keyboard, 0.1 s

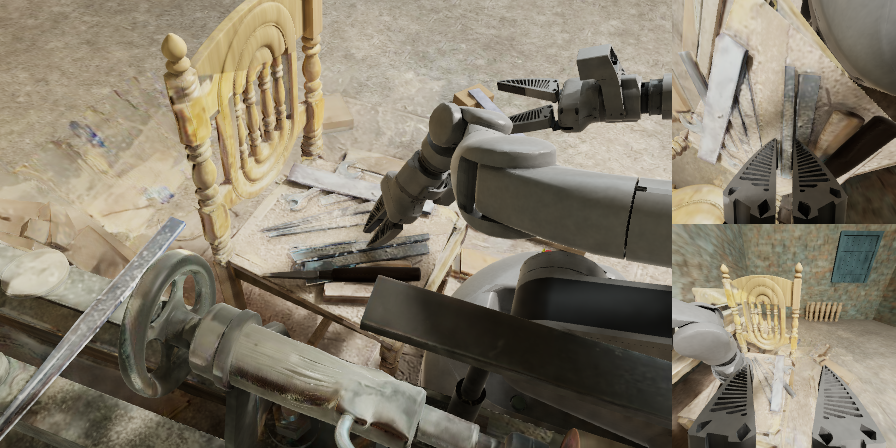R 291 694 860, -86 36 35, 37 -1 93, 119. L 75 946 760, -39 92 7, 17 14 -97, 27. Camera 981, 0 77 64, 100 0 0

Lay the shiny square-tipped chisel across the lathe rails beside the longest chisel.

L> f1
